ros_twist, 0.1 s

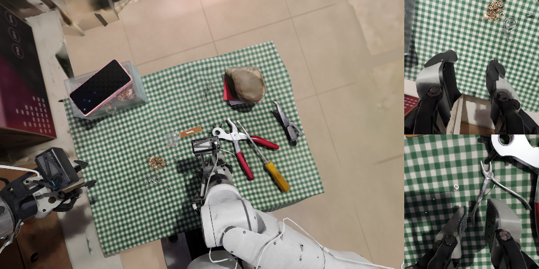R 312 -80 47, 44 -4 -90, -11 -99 -1, 21. L 379 211 208, 13 -48 -86, -97 -26 0, 30. Camera 374 -71 683, 3 0 -100, -29 -96 -1

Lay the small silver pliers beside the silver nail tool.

right_twist: {linear: {x: -0.004, y: -0.004, z: -0.037}, angular: {x: 0.04, y: 0.11, z: -0.73}}
right_gripper: {position: 0.022}
left_twist: {linear: {x: 0.000, y: 0.000, z: 0.000}, angular: {x: 0.00, y: 0.00, z: 0.00}}
left_gripper: {position: 0.030}
